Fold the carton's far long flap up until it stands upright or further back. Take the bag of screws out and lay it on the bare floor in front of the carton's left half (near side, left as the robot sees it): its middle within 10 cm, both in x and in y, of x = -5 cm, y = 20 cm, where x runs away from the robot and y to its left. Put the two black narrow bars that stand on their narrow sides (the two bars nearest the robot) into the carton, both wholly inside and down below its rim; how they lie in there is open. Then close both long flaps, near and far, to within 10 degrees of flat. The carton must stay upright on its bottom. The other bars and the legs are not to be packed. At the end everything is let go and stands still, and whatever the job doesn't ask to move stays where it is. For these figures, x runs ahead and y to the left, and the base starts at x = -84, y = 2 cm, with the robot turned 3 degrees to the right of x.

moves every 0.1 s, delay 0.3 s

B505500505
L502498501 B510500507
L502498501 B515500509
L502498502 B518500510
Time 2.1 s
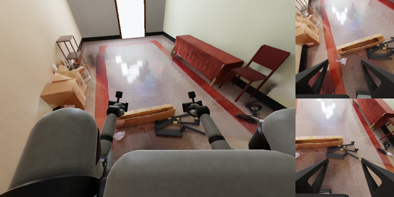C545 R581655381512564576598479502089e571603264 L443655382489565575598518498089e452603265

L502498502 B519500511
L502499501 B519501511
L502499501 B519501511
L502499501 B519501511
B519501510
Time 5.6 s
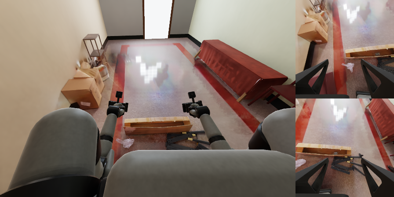C546 R581652386510564576598479505089e574600268 L443652385488565575598518500089e455600267

B519501511
B519502510
B519502510
B520502510
B520501511
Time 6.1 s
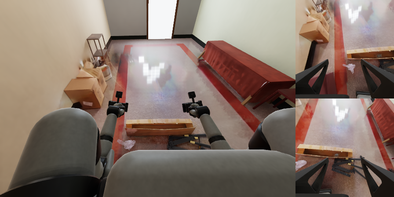C545 R584654389511564576598479504089e577602271 L447654388488565575598518500089e458602270

B520501511
B520501511
B519501511
B519501511
B519501511
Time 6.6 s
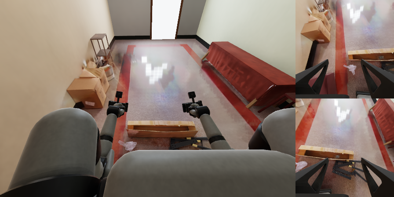C546 R583655385512564576598479503089e575603266 L446655385489565575598518499089e456603267

B520501510
B520502510
B520502510
B520502511
B519501511
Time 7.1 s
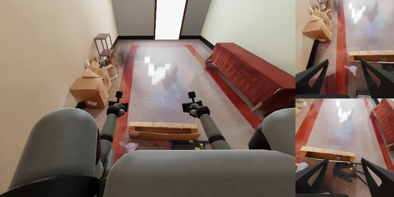C546 R583657387511564576598479504089e576605268 L445657386488565575598518500089e457605268

B519501511
B519501511
B520501511
B520501510
B520501511
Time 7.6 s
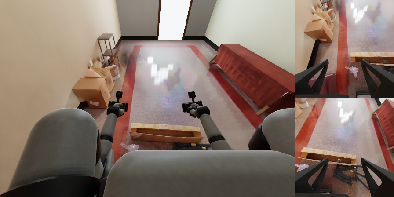C546 R583655387511564576598479504089e576603269 L446655387488565575598518500089e457603269

B520501511
B520501511
B519501511
B519501510
B519502510
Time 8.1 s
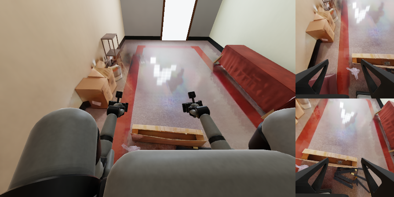C545 R583656387511564576598479504089e575604269 L445656387488565575598518500089e456604269

B520502510
B520502511
B520501511
B520501511
B520501511
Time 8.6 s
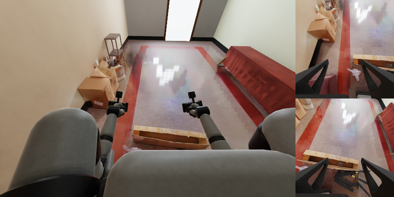C545 R582654388511564576598479504089e574602270 L444654388489565575598518499089e455602270

B520501511
B520501511
B519501510
B519501510
B519501510
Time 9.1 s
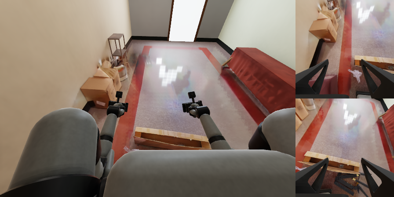C546 R580654387511564576598479504089e573602269 L443654387488565575598518500089e454602269

B520501511
B520501511
B520501511
B520501511
B520501510
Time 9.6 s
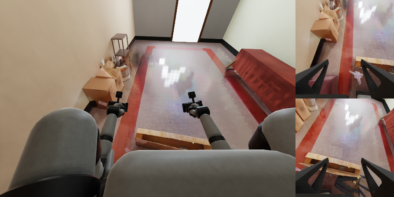C545 R582655387511564576598479503089e574604269 L444656388489565575598518499089e455604270

B520501510
B520501511
B519501511
B519501511
B519501510
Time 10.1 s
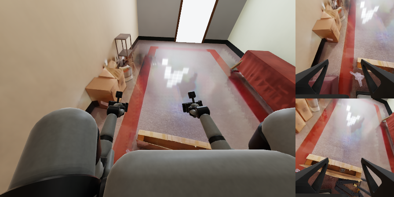C545 R581656387511564576598479504089e574604268 L444656386488565575598518500089e455604268

B520501510
B520501511
B520501511
B520501511
B515501507
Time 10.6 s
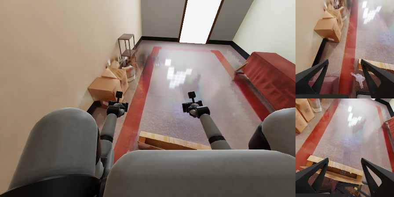C546 R577660386511564576598479503089e569609267 L440661386489565575598518499089e450609268

B510501504
B505501502
hold
hold
R504510497499498498500 L506508497498504502500
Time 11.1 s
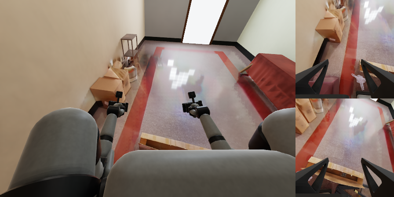C545 R585655385511564576598479504089e578603267 L448655385489565575598518499089e458603267

R507520494498496496500 L513517493497508503500
R511530491497495495500 L519527490495511504500
R513532490497494494500 L518529489494511505500
R511528491497494495500 L517526490494510505500
R511526492497494495500 L516521493496511505495
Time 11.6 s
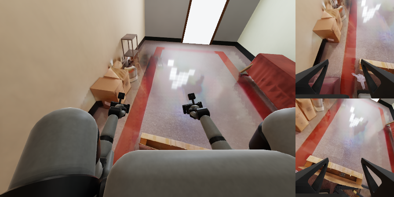C545 R587661383511565575597476508089e579602267 L453660383493567574597521490089e458603267

R511527494498494494500 L517522494496512505495
R511528493497494494500 L516525491495511504500
R510530491497494494500 L517525491495511504500
R510528493498493494500 L518525492495511505500
R508526494498494495500 L518523493496510505500
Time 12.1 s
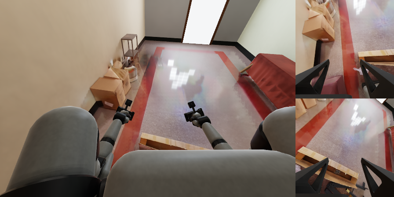C545 R594678378510569572593467519089e580600270 L462674378502574568592526469084e457601268

R508526495497495496500 L520523493496511504500
R510527496498494495500 L522524493495512504500
R504523499498494496500 L519522493495511504500
R503528499498494496500 L518525493496511505494
R508536493497493495500 L516531491495511506494
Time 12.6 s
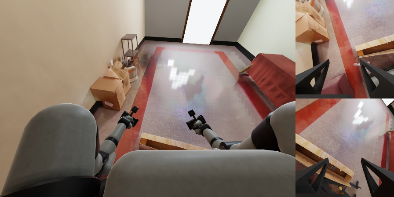C545 R601694372510571569585458531089e577599279 L473688372509580559580530448084e458602272

R508537490497495496500 L515531491495510505500
R505540490497494496500 L516530493495511504500
R505539488496493495500 L516530493495512505500
R506527495499497497500 L509521496497507504500
R506524496499496497500 L507519496498505503500
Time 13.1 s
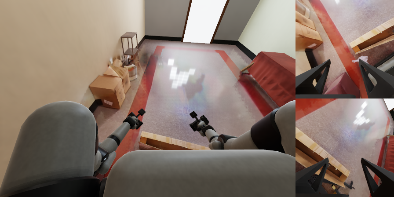C546 R602697369509573567578453541089e573599282 L479691368513585551567530432078e454601274

R508527494498494495500 L511523494496509504495
R508521495499496497500 L511519495497507503495
R508526492498496497500 L511521495497507503500
R505519496498497498500 L506515497498505503500
R508522495498497497500 L509517496498506503500
